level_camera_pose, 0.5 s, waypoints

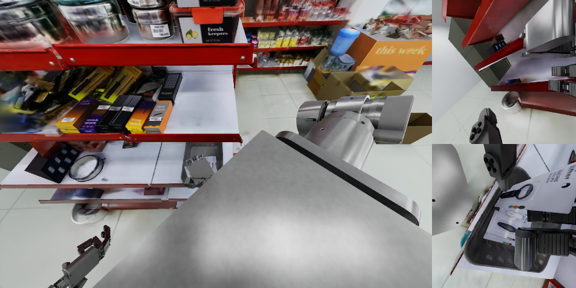R -119 691 301, -20 98 9, -4 8 -100, 34, tips -59 -69 135, -66 -109 132, -43 -129 132, -6 -90 64. L -655 828 -15, -92 28 28, 34 21 91, 129, tips -62 47 147, -94 191 126, -74 219 119, -11 105 32. Base. Head -45 55. Camera 797, -1 81 58, 100 2 0
R470673325480598509496508400034t500500500i500500500m500500500r500500500 L336707246408528528534521591129t500500500i500500500m500500500r500500500 B500500500 E500500

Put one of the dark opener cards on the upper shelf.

R470672325480598509496508400000t498487487i506515487m511541449
